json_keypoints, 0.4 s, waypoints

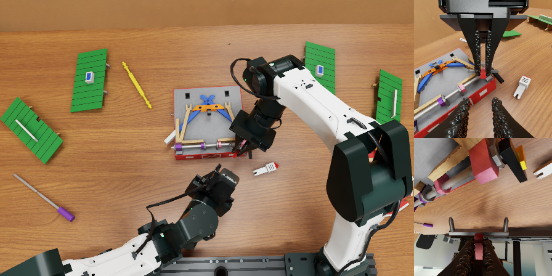R 278 -46 123, -40 41 -82, -54 -83 -15, 8. L 222 -8 133, 81 -49 -33, -56 -82 -16, 23. Camera 67 33 789, 35 0 -94, -2 -100 0
{"right": {"points": [325.4, -95.7, 221.3, 285.2, -34.8, 125.1, 270.2, -57.5, 120.9]}, "left": {"points": [125.2, 51.0, 172.5, 210.4, -25.0, 129.7, 234.1, 9.8, 136.4]}}

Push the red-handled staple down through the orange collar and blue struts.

{"right": {"points": [325.9, -94.4, 220.3, 282.4, -35.5, 124.7, 271.4, -51.9, 121.7]}, "left": {"points": [147.9, 35.9, 168.8, 232.0, -40.4, 124.6, 255.9, -6.1, 131.2]}}
